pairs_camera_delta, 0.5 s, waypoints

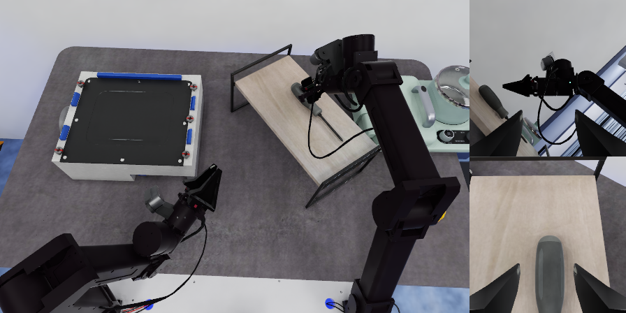R 196 -188 813, -38 -16 91, 84 -48 27, 46. L -42 33 662, 58 -81 0, 29 20 -94, 42. Camera 861, 1 -45 -89

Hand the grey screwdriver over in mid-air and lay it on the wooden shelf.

R: position x=+4 y=-2 z=-17 rotation rx=+1.5 ry=-1.6 rz=+0.3 grip=+1 | L: position x=+0 y=+0 z=+0 rotation rx=-0.2 ry=-0.1 rz=-0.3 grip=-1
